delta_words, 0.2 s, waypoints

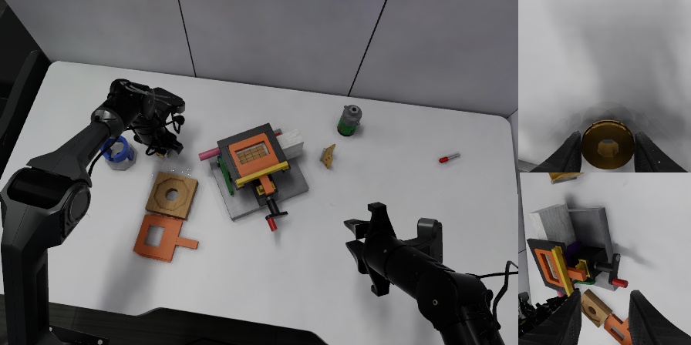R 160 654 159, -31 79 54, 11 59 -80, 31. L -232 844 414, 1 100 1, 87 0 -50, 36. Camera 870, 0 92 38, 100 0 0

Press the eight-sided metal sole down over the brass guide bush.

R right 0 tipaway 0 open 1 L left 3 up 6 away 2 tipaway 0 close 36
